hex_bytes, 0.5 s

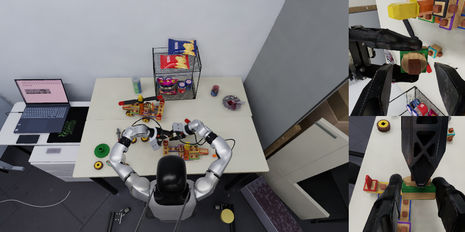R 2 967 470, -78 62 -6, -12 -6 99, 31. L -19 961 467, 80 59 13, -59 81 -2, 45. Camera 1169, 1 85 53, 100 -2 0

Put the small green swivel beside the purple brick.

800800800800800800FFF7FC8008507ED7F67FFFD0
